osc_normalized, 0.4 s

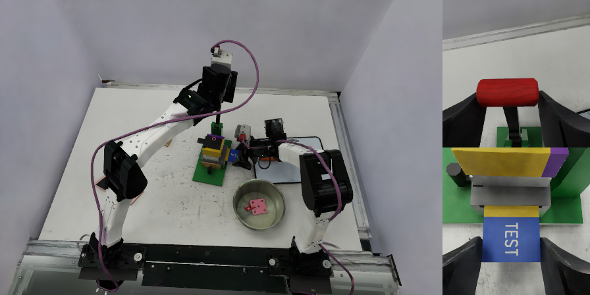R 368 -97 62, 17 87 -47, 98 -18 3, 55. L 512 -31 279, 92 -14 -36, -17 -98 -5, 52. Camera -152 -48 935, 54 1 -84, 3 -100 1

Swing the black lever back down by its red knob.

[0.000, 0.000, 0.000, 0.000, 0.000, 0.000, 0.67, -0.316, 0.058, 0.046, 0.028, 0.121, 0.013, 0.76]
